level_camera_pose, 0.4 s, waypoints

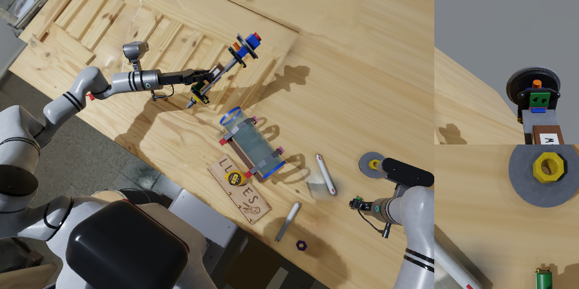R 352 712 -57, 11 99 -6, 90 -13 -42, 32. L -86 570 319, 100 3 7, 7 -73 -68, 30. Camera 763, -10 97 20, 99 10 0
R588678236511599494590487458032 L478643330600503507507427432030

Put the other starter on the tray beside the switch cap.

R590684240512599494589487457031 L478642330600504507507427432000
